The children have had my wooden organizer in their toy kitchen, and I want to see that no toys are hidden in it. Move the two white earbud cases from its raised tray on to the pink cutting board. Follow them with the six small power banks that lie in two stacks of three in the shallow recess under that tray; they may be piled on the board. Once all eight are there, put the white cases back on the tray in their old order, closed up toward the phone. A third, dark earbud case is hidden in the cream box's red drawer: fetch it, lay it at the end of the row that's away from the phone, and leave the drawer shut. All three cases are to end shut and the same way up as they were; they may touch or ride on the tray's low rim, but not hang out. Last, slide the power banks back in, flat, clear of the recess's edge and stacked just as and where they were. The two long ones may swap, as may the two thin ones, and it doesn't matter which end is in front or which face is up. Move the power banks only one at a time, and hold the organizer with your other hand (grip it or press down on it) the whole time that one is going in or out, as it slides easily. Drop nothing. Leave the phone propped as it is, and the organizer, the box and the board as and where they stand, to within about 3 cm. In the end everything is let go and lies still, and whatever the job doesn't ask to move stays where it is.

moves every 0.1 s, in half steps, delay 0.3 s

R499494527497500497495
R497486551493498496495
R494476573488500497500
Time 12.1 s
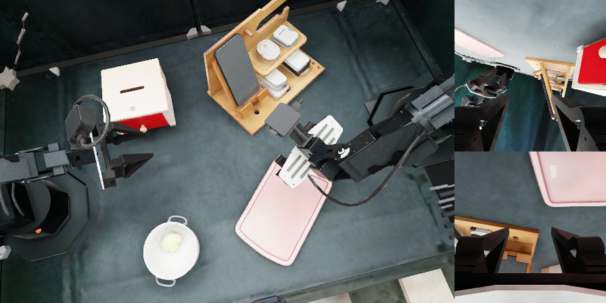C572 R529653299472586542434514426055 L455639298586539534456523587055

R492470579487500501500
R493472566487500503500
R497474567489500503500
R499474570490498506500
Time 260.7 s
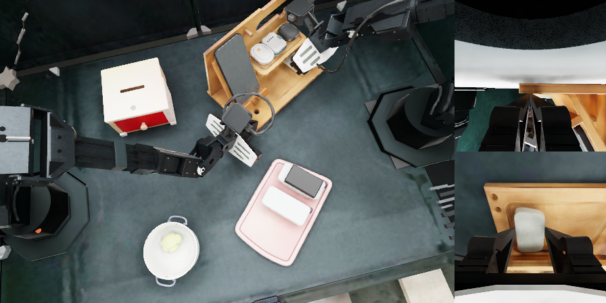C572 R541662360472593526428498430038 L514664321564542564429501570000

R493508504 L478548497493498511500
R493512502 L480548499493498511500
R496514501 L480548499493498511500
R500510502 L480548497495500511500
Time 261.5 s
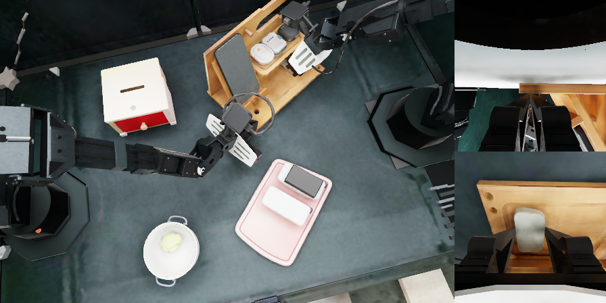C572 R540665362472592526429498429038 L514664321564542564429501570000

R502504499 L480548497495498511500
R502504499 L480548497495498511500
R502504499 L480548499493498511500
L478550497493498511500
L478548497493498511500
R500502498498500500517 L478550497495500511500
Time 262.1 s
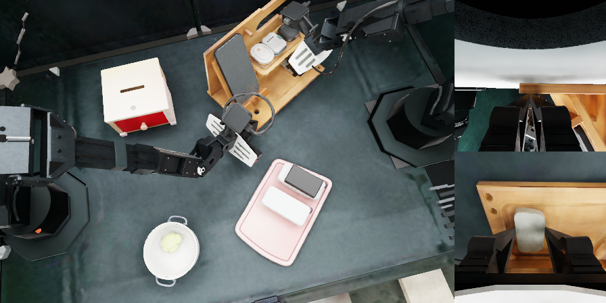C572 R540665361472592526429498430038 L514664321564542565429501570000

R500502498498502500517 L480548499496498509500
R509480490500500500512 L480548499495498511500
R518460480 L478548497493498511500
R521448460 L480546497493498511500
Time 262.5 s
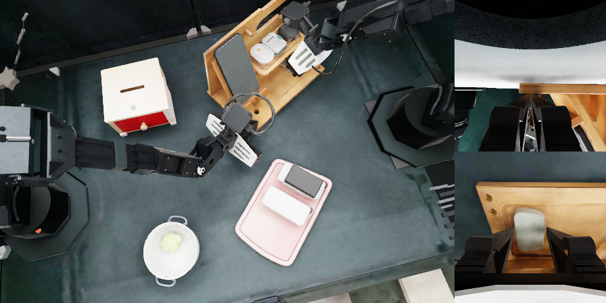C572 R540665361472592526428498430047 L514664321564542565429501570000

R520450439 L480546497493498511500
R516460436 L480548497493498511500
R500466434500496502500 L478548497493500511500
R485468430500496502500 L478548498493500511500
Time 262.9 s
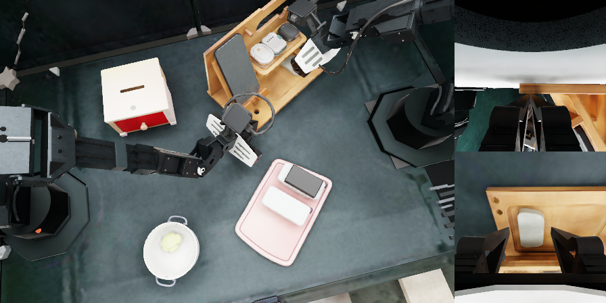C572 R543660358473593526427498431054 L514664321564542565429501570000

R476470424501494504500 L478548497493500511500
R481472421501492504500 L478550497495498511500
R486474418501492502500 L478548497493498511500
R491476421500492502500 L478546497493498511500
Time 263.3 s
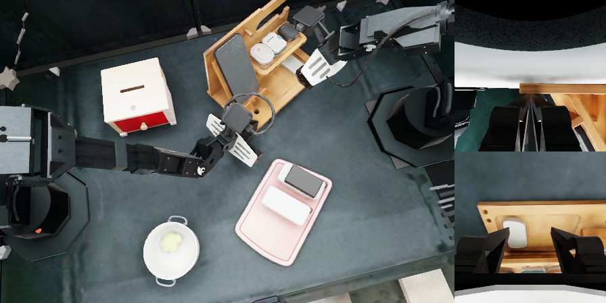C572 R543655346472593525428497431054 L514664321564542564429501570000

R502482420500490500500 L478548497493498511500
R512486422500492500500 L478548498493498511500
R518492422500492498500 L478550497493498511500
R516488421500492500500 L478550498493498511500
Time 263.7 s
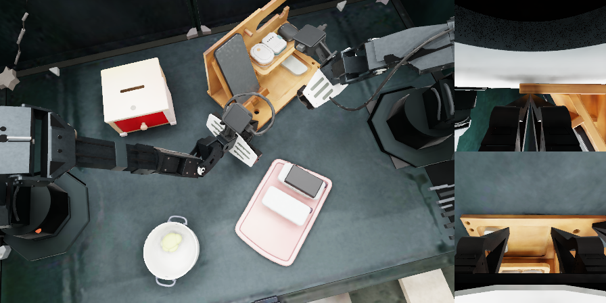C572 R543653332471593524430496429054 L514664321564542564429501570000

R512484421500492500500 L478548497493498511500
R508480420500492502500 L478548497493498511500
R501478416500490502500 L478550497493498511500
R499478415501488502500 L478548498493498511500
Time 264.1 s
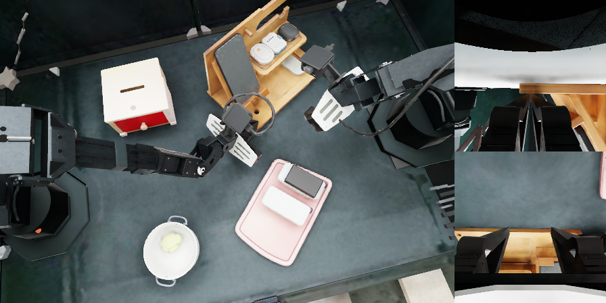C572 R545651318470593522432496427054 L514664321564542564429501570000

R498480419502488500500 L478548497493498511500
R491476421502488500500 L478548497493498511500
R483470421500486500500 L478548497493498511500
R479470427500486500500 L478550497493498511500
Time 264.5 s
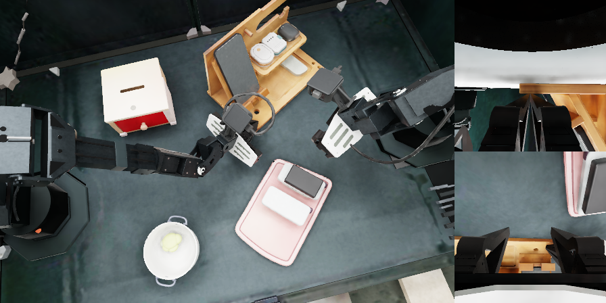C572 R547649304469593520436495423054 L514664321564542564429501570000

R479478431500486498500 L478550497493498511500
R478486439502486499500 L478548498493498511500
R482492448502488499500 L478548497493498511500
R485492455502488500500 L478550497493498511500
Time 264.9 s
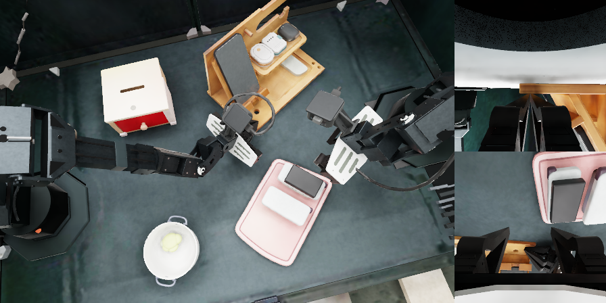C572 R544645292468593517442495419054 L514664321564542564429501570000

R489492468500492500500 L478548498493498511500
R489498477 L478548497493498511500
R490504481 L478548497493498511500
R492506483 L478548498493498511500
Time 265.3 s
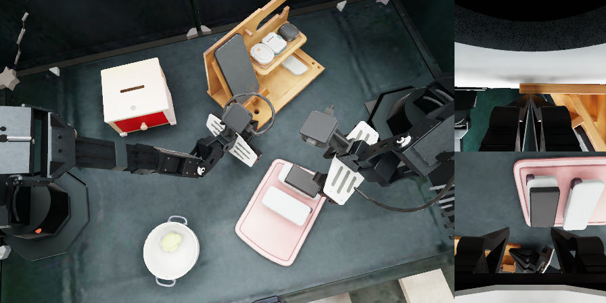C572 R542644284468593516447497415054 L514664321564542564429501570000

R492504482 L478548498493498511500
R492504483 L478548497493498511500
R490504483 L478548498493498511500
R492502483 L478548497493498511500
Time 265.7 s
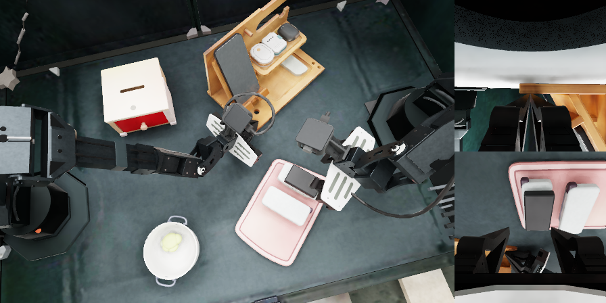C572 R541646282469594516448498415054 L514664321564542564429501570000

R491500485 L478548497493498511500
R495496488 L478548498493498511500
R496494493 L478548497493498511500
R496492491 L478548497493498511500
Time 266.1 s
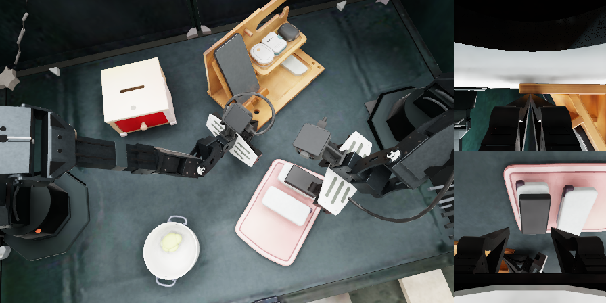C572 R540648281469594516448498415054 L514664321564542564429501570000

R496492493 L478548497493498511500
R496492493 L478548497493498511500
R498494493 L478548498493498511500
R497496495 L478548498493498511500
L478546498493498511500
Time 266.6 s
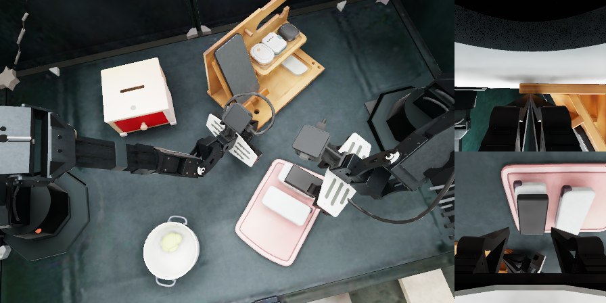C572 R540648280468593516448497415054 L514664321564542564429501570000

L478546498493498511500
L478548497493498511500
L478548497493498511500
R505518503502500499500 L478548497493498511500
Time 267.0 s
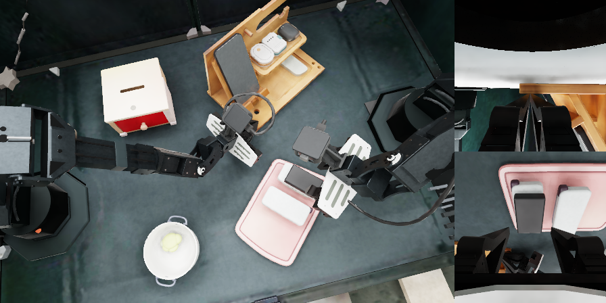C572 R540647279468593516448497414054 L514664321564542564429501570000

R509532506 L478548497493498511500
R510536509 L478548497493498511500
R505534505 L478548498493498511500
R500532500 L478548497493498511500
R498528500 L478548498493498511500
R501524502500500500500 L478548497493498511500
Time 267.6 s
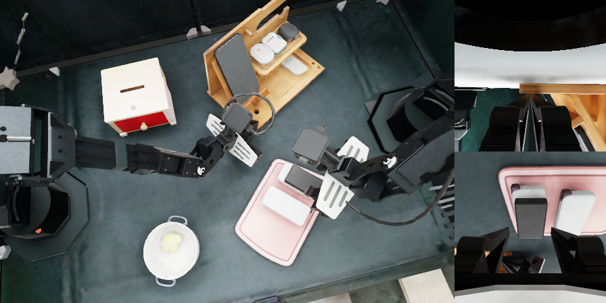C572 R540651279468593516448497415054 L514664321564542564429501570000

R503520503 L478548498493498511500
R505520503 L478548498493498511500
R507520506 L478548497493498511500
R507520506 L478548497493498511500
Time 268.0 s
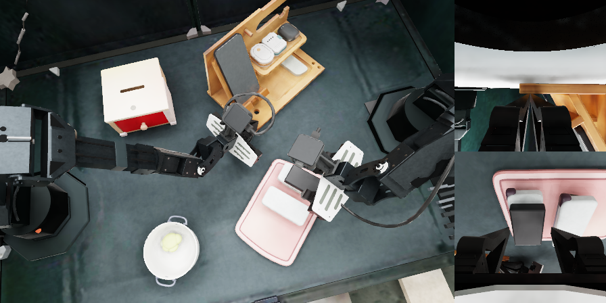C572 R539655279467593516448496414054 L514664321564542564429501570000

R507518506 L478548498493498511500
R507514506 L478548498493498511500
R507510506 L478548497493498511500
R507508506 L478546497493498511500
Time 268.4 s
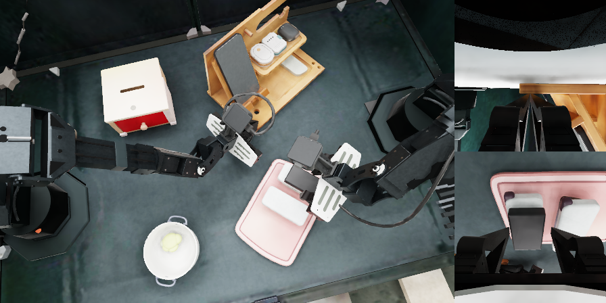C572 R539657279467593516448496414054 L514664321564542564429501570000

R509508506 L478546497493498511500
R507506506 L478546498493498511500
R504504501 L478546497493498511500
L478548497493498511500
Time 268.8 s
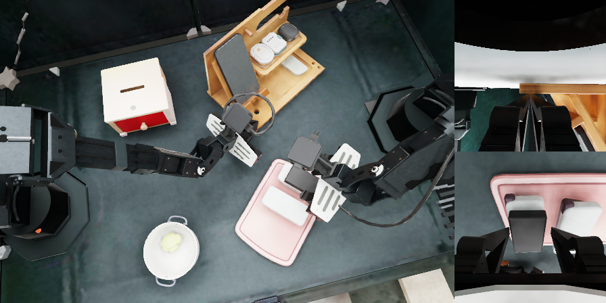C572 R539658279467593516448497414054 L514664321564542564429501570000

L478546497495498511500
L478548498495498511500
L478548497493498511500
L478546498493498511500
R500500500500500500478 L478546498493498511500
R500498500500500500478 L478548498493498511500
R500498502500500500488 L478548498493498511500
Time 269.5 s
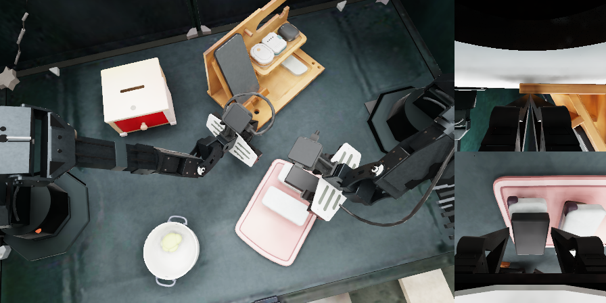C572 R540659279468593516448497414054 L514664321564542564429501570000

R500500500500500500489 L478548497493498511500
R500500500500500500489 L478550498493498511500
L478550498493498511500
L478548497493498511500
L478548497495500511500
L478548498493498511500
L478548497495500511500
L478548497495498511500
L478550498493498511500
L478548498494498509500
L478550498493498511500
L478548497495498511500
L478550498495498511500
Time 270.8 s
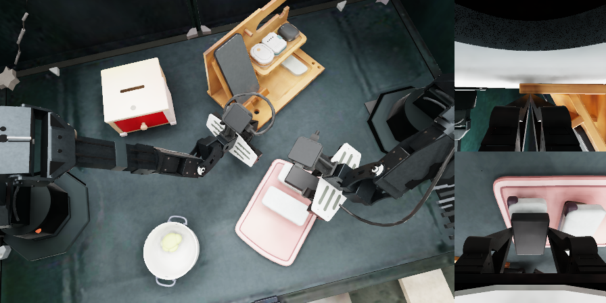C572 R540659279468593516448497414045 L514664321564542564429501570000

R497468497498500501490 L478550498495498511500
R491434496497500503490 L478550498493498511500
R503436521497504503490 L478550498493498511500
R517454548497510503490 L478550498493498511500
R525472564500512500490 L478550498495498511500
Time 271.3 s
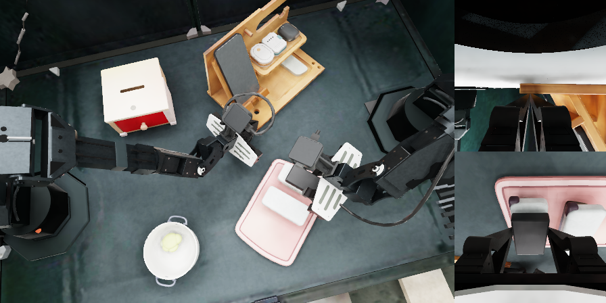C572 R540657279468593517448498414045 L514664321564541564429501570000

R528488575500512498490 L478548497495500511500
R528496577500514500490 L478550498495498511500
R526500577500514500490 L478548498495498511500
R518504577500512502490 L478548498493498511500
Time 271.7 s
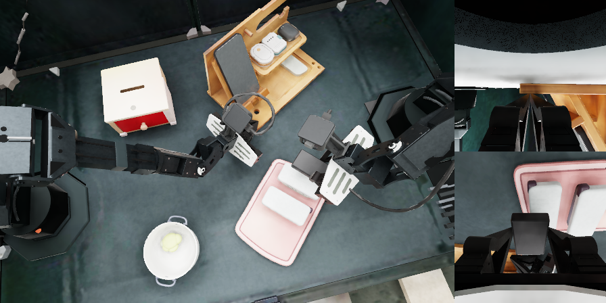C572 R543650287468593518444497417045 L514664321564541565429501570000

R510510581500510500490 L478550498493498511500
R505512578500510500490 L478550498493498511500
R499518576500510500490 L478550498493498511500
R493522577500508500490 L478550498493498511500
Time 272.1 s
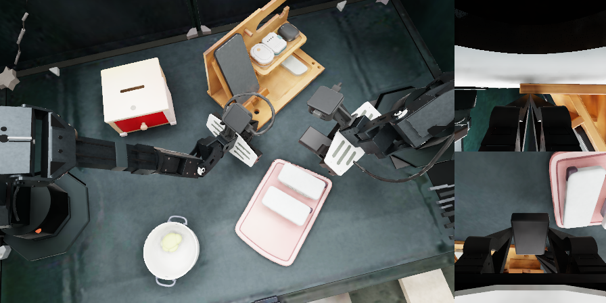C572 R547650300470593520438497422045 L514664321564541565429501570000

R491524574500508500490 L478550498495498511500
R489524576500508500490 L478550498493498511500
R488528578502508500490 L478548498493498511500
R489528576502508500490 L478548498493498511500
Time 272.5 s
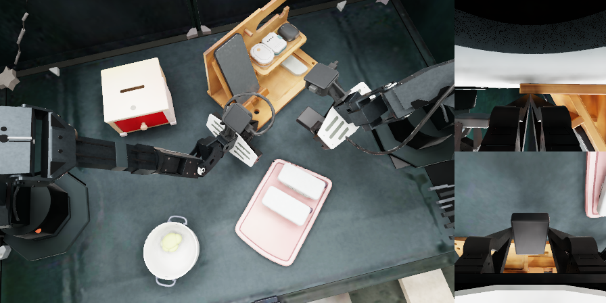C572 R547654314471593522434497425045 L514664321564541565429501570000

R490526578500506500490 L478548498493498511500
R494522581500504500490 L478548498493498511500
R498518572500506498490 L478548498493498511500
R505514571 L478548498493498511500
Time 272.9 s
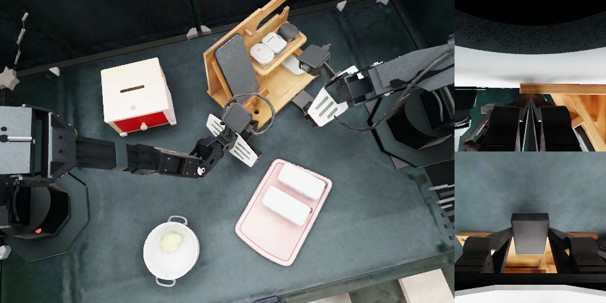C572 R545658327472593524430497428045 L514664321564541565429501570000

R508508574 L478548498493498511500
R507504555 L478548498493498511500
R500498556500502502490 L478548498493498511500
R491494558501500504490 L478548498493498511500
